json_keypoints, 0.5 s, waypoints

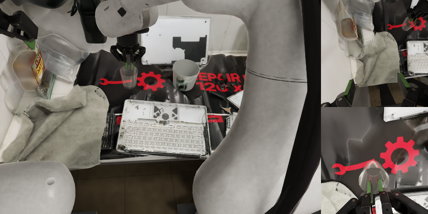R 590 14 107, 3 -1 -100, -8 -100 1, 15. L 345 269 371, 43 -1 -90, -2 -100 0, 87. Camera -125 -5 694, 64 -11 -76, -10 -99 6
{"right": {"points": [587.2, 14.8, 226.8, 591.8, 31.5, 106.7, 589.0, -3.6, 106.9]}, "left": {"points": [293.8, 269.8, 479.2, 343.8, 215.4, 370.6, 346.2, 322.7, 370.9]}}

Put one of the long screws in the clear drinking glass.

{"right": {"points": [501.4, 20.7, 222.0, 529.0, 28.1, 104.1, 514.8, -4.3, 104.1]}}
